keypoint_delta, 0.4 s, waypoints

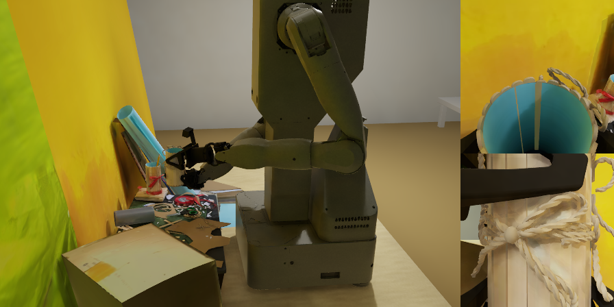R -209 726 1738, -36 -43 -83, -92 1 39, 66. L -213 657 1751, -90 23 37, 38 0 93, 66. Base. Camera 979, 0 34 94, 100 0 0

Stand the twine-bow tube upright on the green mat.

R501500498525502491479501507 L501499503485498464516499539 B500500500
